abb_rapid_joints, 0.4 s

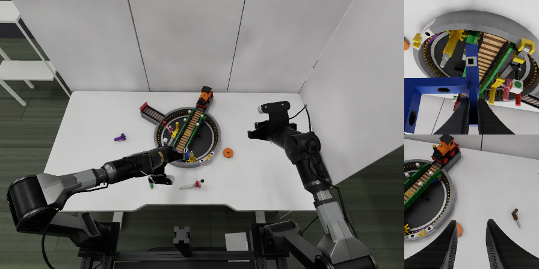R joints 12 62 -62 0 50 0, 299 -240 318, 70 17 -69, 23 -97 -1, 26. L joints -53 83 -48 41 29 101, 272 60 163, 57 -27 -78, 15 96 -23, 7. Camera -106 -36 939, 51 -2 -86, 1 -100 3
T_ROB_R: MoveAbsJ [12.0,62.1,-62.5,-0.1,50.4,0.3], vmax, fine, tool0;
T_ROB_R: g_MoveTo 26.0;
T_ROB_L: MoveAbsJ [-53.1,83.3,-48.2,40.5,28.6,101.4], vmax, fine, tool0;
T_ROB_L: g_MoveTo 6.7;

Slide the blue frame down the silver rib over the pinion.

T_ROB_R: g_MoveTo 26.6;
T_ROB_L: MoveAbsJ [-53.1,90.4,-54.7,45.3,29.5,114.5], vmax, fine, tool0;
T_ROB_L: g_MoveTo 0.0;
